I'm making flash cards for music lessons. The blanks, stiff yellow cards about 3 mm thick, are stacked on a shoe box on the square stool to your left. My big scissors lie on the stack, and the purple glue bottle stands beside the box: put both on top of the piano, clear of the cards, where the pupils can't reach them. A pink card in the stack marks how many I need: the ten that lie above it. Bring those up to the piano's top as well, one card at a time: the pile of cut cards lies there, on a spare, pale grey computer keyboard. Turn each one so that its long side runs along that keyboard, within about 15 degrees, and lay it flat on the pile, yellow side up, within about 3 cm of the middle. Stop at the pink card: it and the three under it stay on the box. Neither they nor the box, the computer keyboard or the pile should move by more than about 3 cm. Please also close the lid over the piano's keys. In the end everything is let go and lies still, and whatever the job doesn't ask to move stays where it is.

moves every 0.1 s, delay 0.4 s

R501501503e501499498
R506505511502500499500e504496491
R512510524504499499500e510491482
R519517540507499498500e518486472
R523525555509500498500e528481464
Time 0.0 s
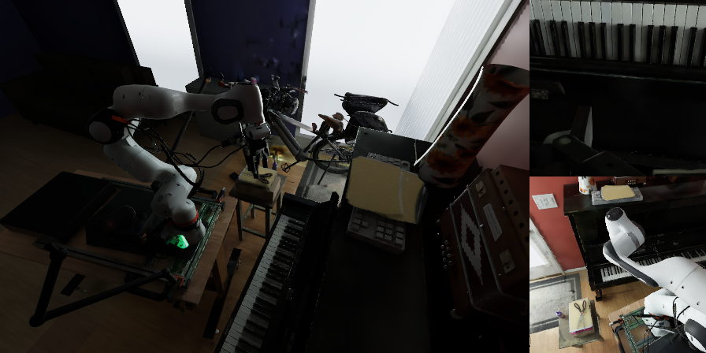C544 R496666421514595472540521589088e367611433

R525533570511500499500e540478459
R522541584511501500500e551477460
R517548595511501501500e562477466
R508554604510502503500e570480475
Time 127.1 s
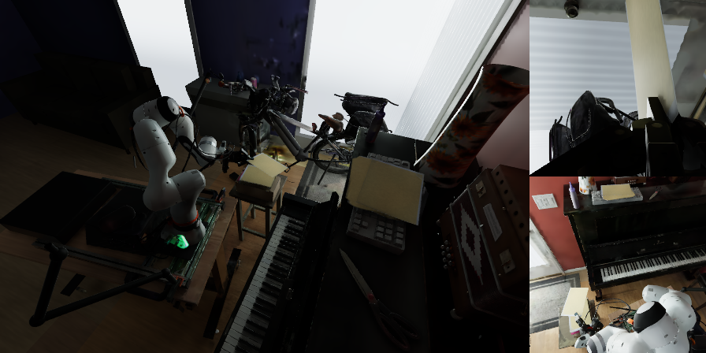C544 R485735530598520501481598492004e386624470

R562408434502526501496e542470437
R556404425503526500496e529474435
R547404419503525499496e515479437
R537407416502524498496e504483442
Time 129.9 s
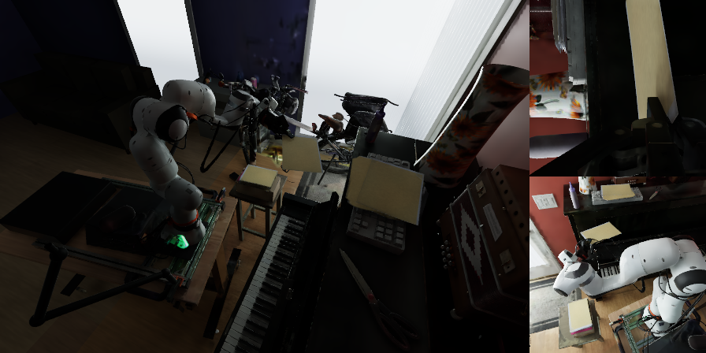C544 R530645458566513426491599509004e412600420

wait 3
R508481489500506500496
R517461480500512500496
R526442471500517500496
R530433469499520502496
R532432470498522502496
R532434473498522503496
R534439474498522503496
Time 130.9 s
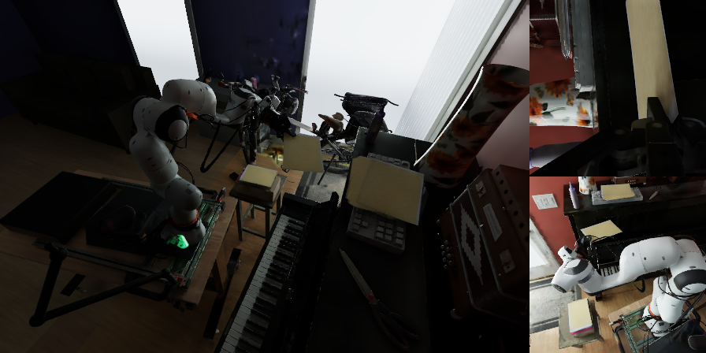C544 R532640454563513423493599512004e413600421

R536442473498521503496
R536455473498517503496
R534466473499514503496
R532475474499511503496
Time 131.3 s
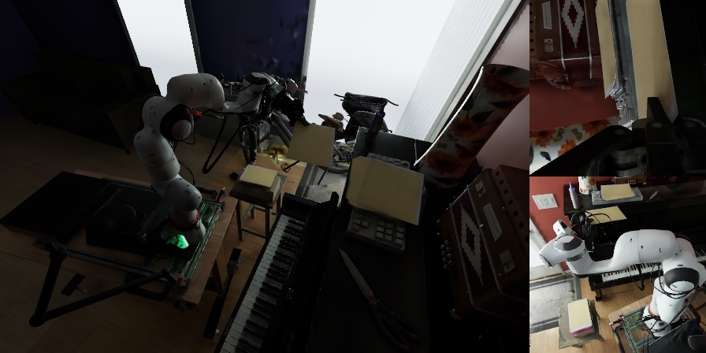C544 R541619443548514414496599514004e418601425

R523483484499508503496
R526489483499504503496
R529493481500502503496
R534495474500500503496
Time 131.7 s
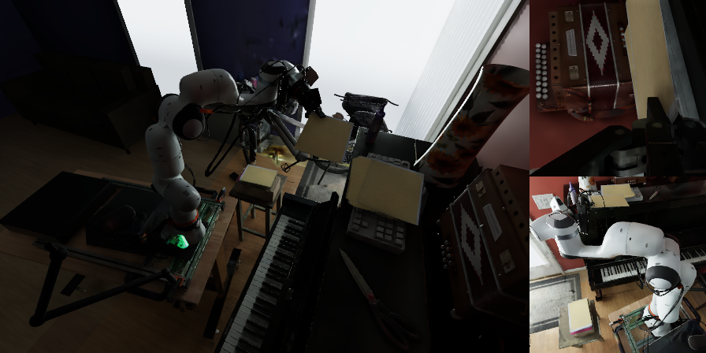C544 R552606432535515408497599515004e427604432

R528496478
R528497477500500503496
R529499477500499503496
R533500473500498503496
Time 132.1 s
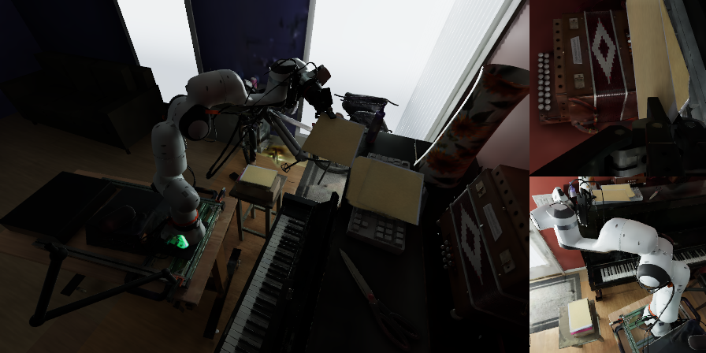C544 R559603425531515406497599515004e433606434

R528500478500498503496
R529500477500498503496
R530500476500498503496
R534500473500498503496
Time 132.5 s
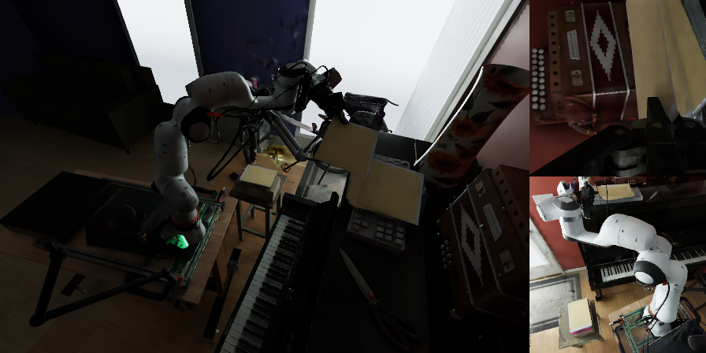C544 R567603416532517407496599517004e436607433

R528500478499499503496
R530500477499499503496
R532500477499498503496
R535500473499498503496
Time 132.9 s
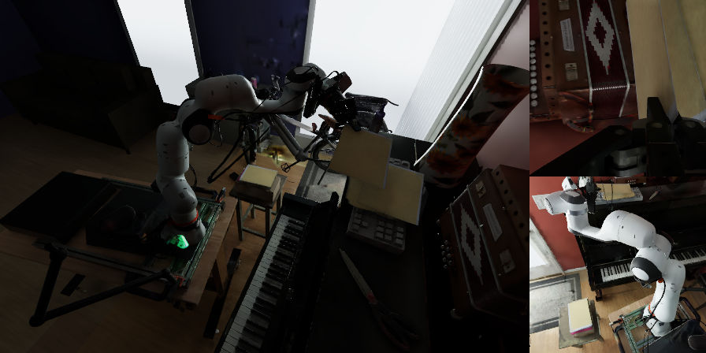C544 R575604407534519408496598519004e439608432

R529499478499498502496
R520506487
R513513498498499502496
R508518504497500502496
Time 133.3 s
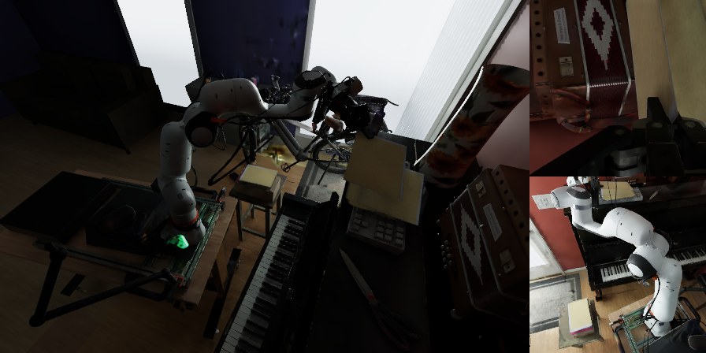C544 R583605398536521409495598520004e443610431

R505522505497500502496
R503522504497500501496
R502519504497500500496
R502511503499498507514
